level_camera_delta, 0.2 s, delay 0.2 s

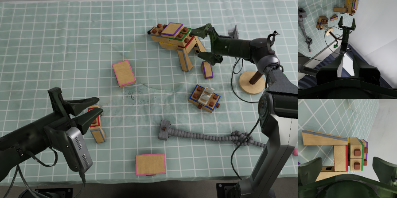R 173 742 517, -73 50 47, -40 -87 30, 99. L -118 513 192, 70 38 60, -20 -70 68, 20. Camera 856, 0 93 38, 100 0 0

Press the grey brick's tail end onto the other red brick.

R493497502500498502501 L500500500500500500501
